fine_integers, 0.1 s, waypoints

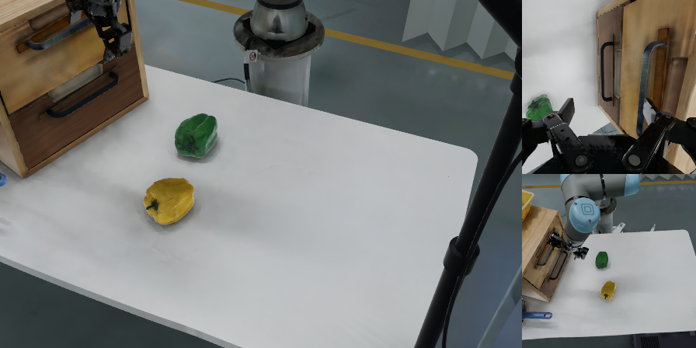R 568 169 291, 8 -43 -90, 18 -88 43, 89. Camera 895 1075 929, -42 -54 -73, -79 61 0
56799,16912,29062,26824,2649,538,8854

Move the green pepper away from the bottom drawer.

56041,17463,26993,26712,2671,548,8897
